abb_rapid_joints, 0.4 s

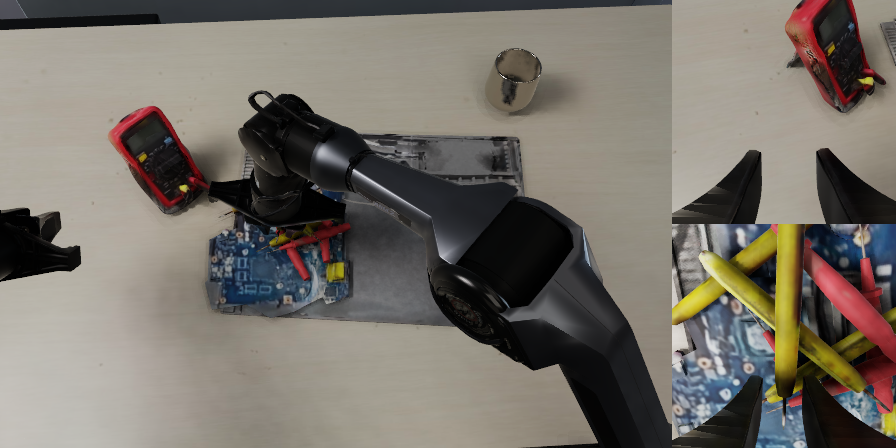R joints 52 133 -108 3 66 56, 332 57 50, 7 6 -100, -21 -98 -7, 22. L joints 19 61 -34 -51 38 67, 287 311 166, 72 -14 -68, -19 -98 0, 29. Camera -18 -3 715, 46 -2 -89, -4 -100 0
T_ROB_R: MoveAbsJ [51.9,132.7,-108.3,3.0,65.7,56.3], vmax, fine, tool0;
T_ROB_R: g_MoveTo 21.5;
T_ROB_L: MoveAbsJ [18.9,60.8,-34.0,-50.8,38.0,66.7], vmax, fine, tool0;
T_ROB_L: g_MoveTo 28.8;

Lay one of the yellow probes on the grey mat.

T_ROB_R: MoveAbsJ [52.2,133.6,-107.7,2.9,64.4,56.9], vmax, fine, tool0;
T_ROB_R: g_MoveTo 21.7;
T_ROB_L: MoveAbsJ [18.9,60.8,-34.0,-50.7,38.0,66.7], vmax, fine, tool0;
T_ROB_L: g_MoveTo 29.4;
